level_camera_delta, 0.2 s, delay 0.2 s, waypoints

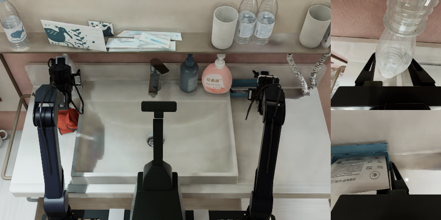R 386 1366 1016, 7 62 78, 100 0 -9, 5. L -379 1268 1033, -6 44 90, 100 0 6, 63. Camera 1404, 0 83 56, 100 0 0

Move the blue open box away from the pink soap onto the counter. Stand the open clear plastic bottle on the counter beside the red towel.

R506483481500499500495 L500500500500499499459
